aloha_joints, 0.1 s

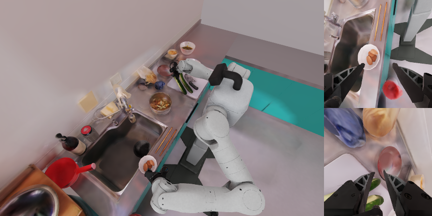R joints -80 -50 82 -102 -47 51 61, 509 -371 88, 59 -21 -78, 56 -58 58, 30. L joints 160 -60 -158 -117 -2 -27 -75, 143 443 117, 41 -31 -86, -91 -17 -37, 82. Camera 24 552 993, 31 -48 -82, -84 -54 -1
[2.793, -1.052, -2.755, -2.045, -0.026, -0.467, -1.306, 1.00, -1.388, -0.879, 1.439, -1.783, -0.814, 0.882, 1.060, 0.37]

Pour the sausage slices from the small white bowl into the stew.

[2.793, -1.052, -2.755, -2.044, -0.026, -0.468, -1.306, 0.97, -1.388, -0.879, 1.439, -1.783, -0.814, 0.882, 1.060, 0.37]
